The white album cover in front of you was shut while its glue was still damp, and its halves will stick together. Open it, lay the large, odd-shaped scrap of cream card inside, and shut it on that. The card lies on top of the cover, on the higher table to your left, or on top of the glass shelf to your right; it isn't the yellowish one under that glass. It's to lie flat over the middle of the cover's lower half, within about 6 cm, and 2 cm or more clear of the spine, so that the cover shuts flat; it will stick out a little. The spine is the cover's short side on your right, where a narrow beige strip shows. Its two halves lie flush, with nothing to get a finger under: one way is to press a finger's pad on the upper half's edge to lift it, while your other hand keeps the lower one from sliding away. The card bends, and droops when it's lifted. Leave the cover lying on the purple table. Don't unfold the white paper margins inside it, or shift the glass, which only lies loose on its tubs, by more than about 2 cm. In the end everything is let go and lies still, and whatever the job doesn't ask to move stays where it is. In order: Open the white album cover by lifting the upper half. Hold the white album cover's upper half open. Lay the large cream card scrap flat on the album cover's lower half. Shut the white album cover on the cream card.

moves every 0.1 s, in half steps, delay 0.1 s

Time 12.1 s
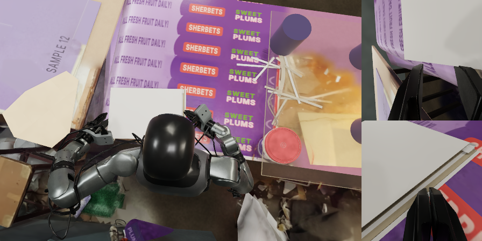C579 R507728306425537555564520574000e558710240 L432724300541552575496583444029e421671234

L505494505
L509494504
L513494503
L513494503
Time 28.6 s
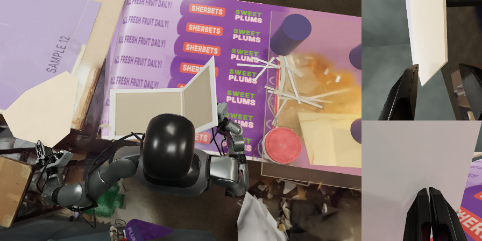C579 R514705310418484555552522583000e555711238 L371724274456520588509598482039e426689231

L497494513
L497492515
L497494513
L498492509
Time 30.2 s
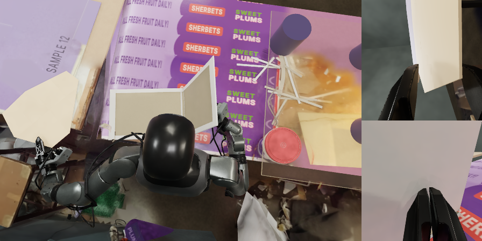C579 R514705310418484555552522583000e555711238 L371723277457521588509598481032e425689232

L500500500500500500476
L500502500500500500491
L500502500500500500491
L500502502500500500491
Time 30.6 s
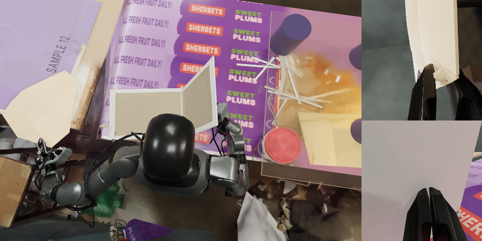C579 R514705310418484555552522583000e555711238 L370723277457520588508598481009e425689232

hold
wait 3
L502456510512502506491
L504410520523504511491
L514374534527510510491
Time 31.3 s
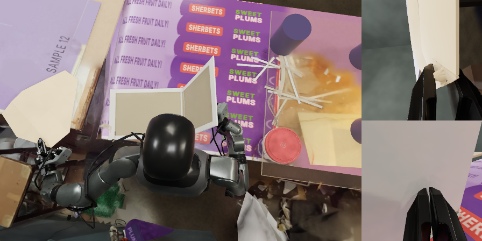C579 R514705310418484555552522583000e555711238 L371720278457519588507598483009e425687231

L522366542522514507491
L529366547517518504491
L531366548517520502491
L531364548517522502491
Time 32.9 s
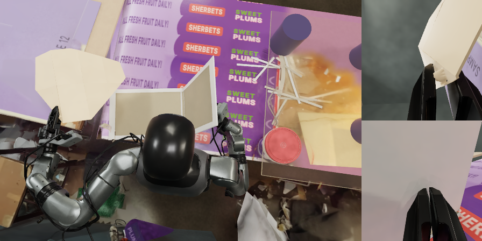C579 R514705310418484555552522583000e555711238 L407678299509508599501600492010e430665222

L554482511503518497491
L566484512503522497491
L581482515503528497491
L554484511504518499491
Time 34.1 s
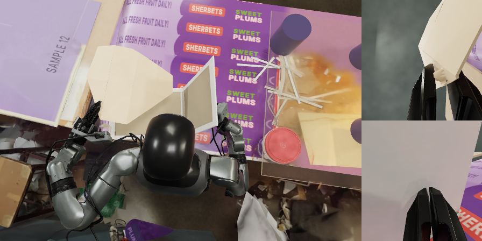C579 R514705310418484555552522583000e555711238 L442676302545506589497600495010e432667220

L513560487493506506491
L491580488487502507491
L480582484485500507491
L477582481483498508491
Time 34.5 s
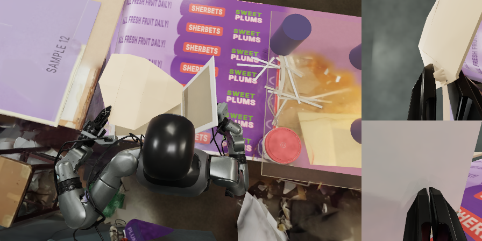C579 R514705310418484555552522583000e555711238 L445686300549511586492599491010e433672219

L475582479483498506491e504540499
L485552487490498502491e504532499
L482554485487500505491
L479562480483500508491
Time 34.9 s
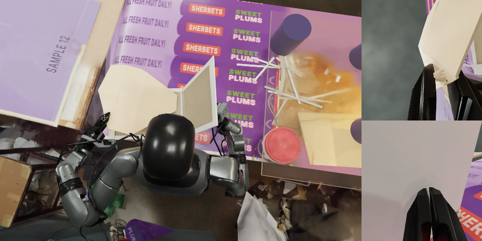C579 R514705310418484555552522583000e555711238 L441699298547521586488598483010e433678220

L473570479483500508491
L475568479481500508491
L477560481479500509491
L484550483481500508491
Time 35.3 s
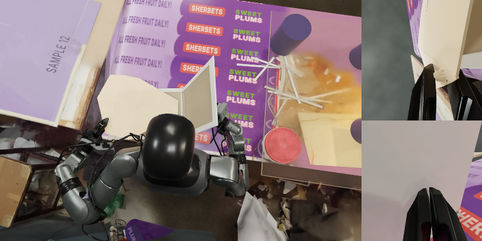C579 R514705310418484555552522583000e555711238 L436711294545534583482594472010e432681221

L487538489487500507491
L492532492489500507491
L495526495489500505491
L495522497491500504491
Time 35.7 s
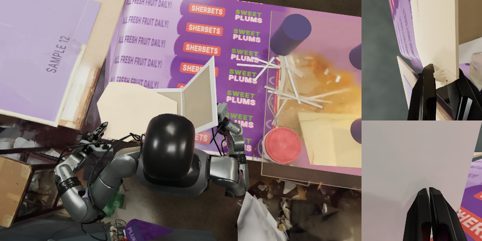C579 R514705310418484555552522583000e555711238 L434718292543543579477590463010e431682221

L496516499493500504491
L496514499495500503491
L498512498495500503491
L497514497495500503491
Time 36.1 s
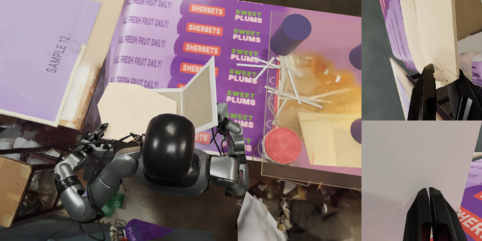C579 R514705310418484555552522583000e555711238 L433721292543548577475588459010e431682222

L497512497495500503491
L497512497495500503491
L498508498
L500506498
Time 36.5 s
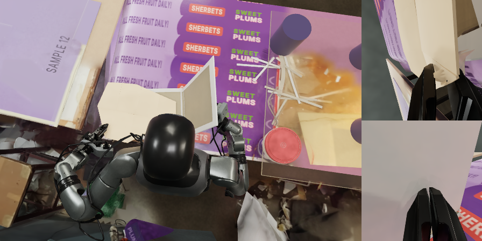C579 R514705310418484555552522583000e555711238 L433722291542551575474586457010e430682223

L500504500
L500504500
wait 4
L500502498498500500514
L500502498498500500513
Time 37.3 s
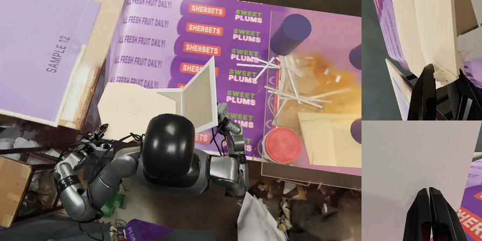C579 R514705310418484555552522583000e555711238 L432723291542552575473586456011e430682223

L502498500502500498509
L502494502
L500494502
hold
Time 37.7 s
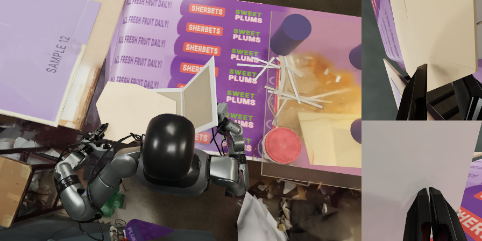C579 R514705310418484555552522583000e555711238 L432724291541552575473585455021e430682223

hold
hold
L487492476
L473486453
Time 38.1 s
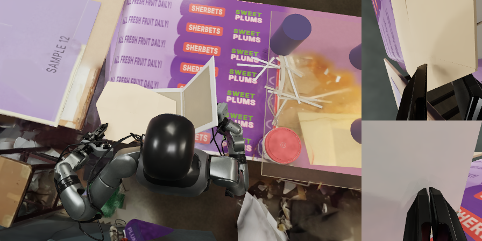C579 R514705310418484555552522583000e555711238 L432723291542551575474586456021e430681222

L463476436
L461466435
L479444462500502502500
L495430489502504502500
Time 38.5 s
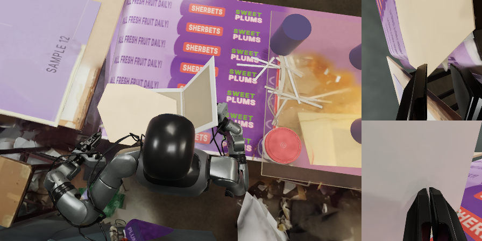C579 R514705310418484555552522583000e555711238 L427718281542551575474586456021e432677220

L506432507504506499500e497438503
L525440529512514497500e488454511
L538446543519518494500
L541452544521520493500
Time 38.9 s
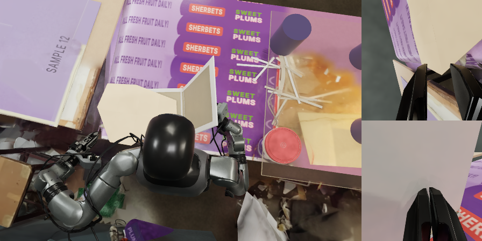C579 R514705310418484555552522583000e555711238 L430708282548549573473587460021e431669221

L542452542519520494500
L545450543519522494500
L544454539519520494500
L545454537519520494500
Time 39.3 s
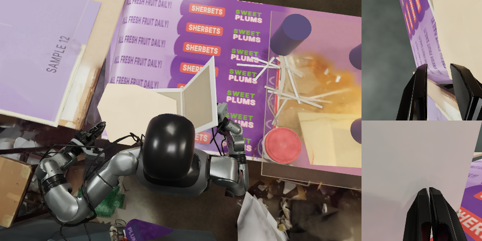C579 R514705310418484555552522583000e555711238 L438700290560537570472593474021e428667224

L547450537520520496500
L547450537520520496500
L549448534519518494500
L551446534519520494500
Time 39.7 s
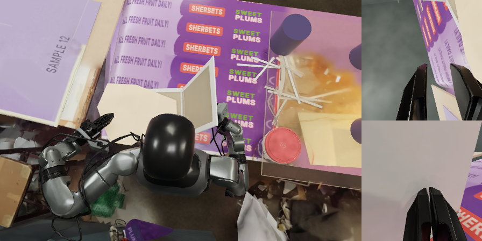C579 R514705310418484555552522583000e555711238 L447692296571528565473596488021e424666229

L550446532519520494500
L550444530519520494500
L551444527519518494500
L551444526519518494500
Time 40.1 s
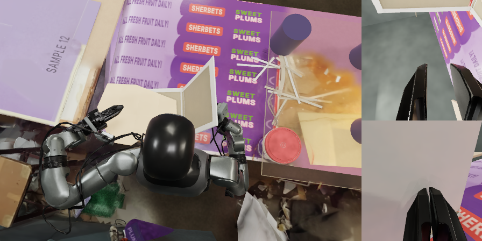C579 R514705310418484555552522583000e555711238 L457683301580519556476597502021e421664235

L554442523521520491500
L556440520521520491500
L553442519519518492500
L554442514521518491500
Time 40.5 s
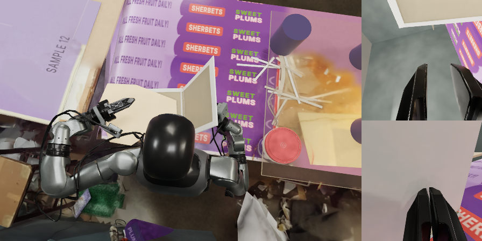C579 R514705310418484555552522583000e555711238 L467674304588510546482597514021e418663243

L558442510521520491500
L553446507521518491500
R492500500 L553446500521518491500
R483498498 L558446495523518491500
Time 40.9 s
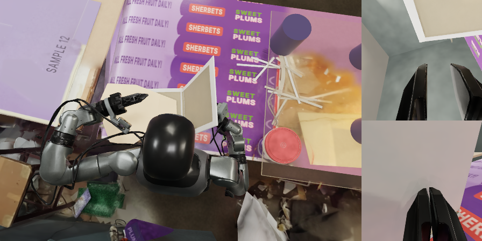C579 R514705310418484555552522583000e555711238 L478666305594501533490596526021e417662251

R479498497 L556450492523518491500
R479498497 L547458490520514489500
R483500498 L539466489516510490500
R485500497 L534470488515508493500
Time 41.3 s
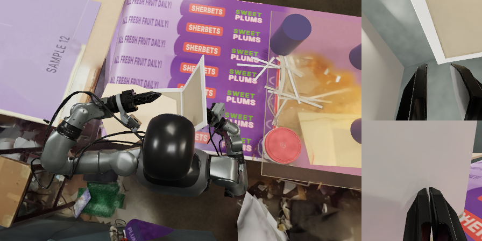C579 R511704310418484555552521583000e554712238 L488659303598494521498593536021e417662258

R487500497 L528474490515506493500
R489502498 L521476493513504495500
R489502498 L515480495511502495500
R491502498 L512482497509502496500
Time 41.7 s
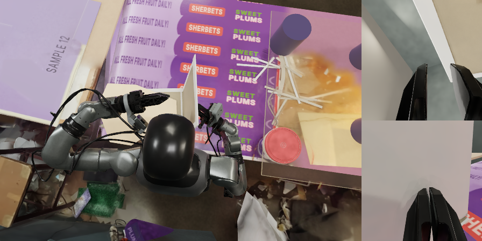C579 R509704310418484555552521583000e553712238 L494656300598489515504591541021e417662261

R489500498 L506486501507500496500
R487500499 L502490502
R485500497 L498490502
R485500497 L498492502
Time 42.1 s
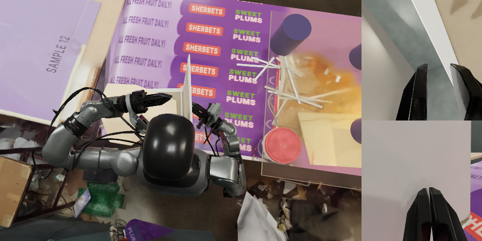C579 R508704310418484555552521583000e553712238 L495655300598488513505590542021e418661263

R485498497 L497492503
R489500498 L497492503
R494500499 L497494503
R496500499 L498496502
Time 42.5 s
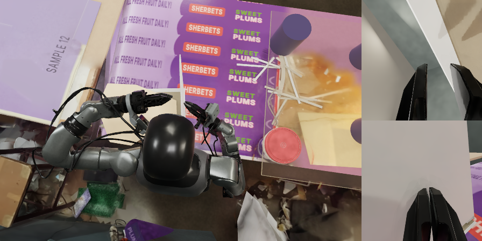C579 R506704309418484555552521583000e552712238 L495655300598487513506590543021e418661263

L498498502
hold
hold
hold
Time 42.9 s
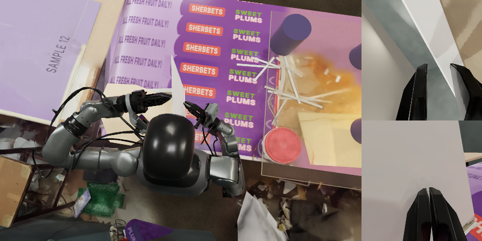C579 R506704309418484555552521583000e552712238 L495654300598487513506590544021e418661263

hold
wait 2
R515504501500498500530 L479504499487490497509
R531508501500498500530 L461510499475480491509
R546510502500500500520 L451514491466476487500
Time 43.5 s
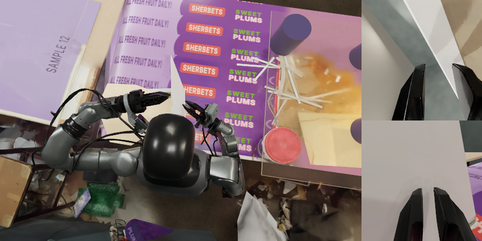C579 R506704309418484555551521583018e552712238 L492654301597486519504590543027e417662259

R550508503 L454518488462478486500
R549506501 L446522488463478490500
R550506503 L439528485461476492500
R533504503 L435536484467480501500
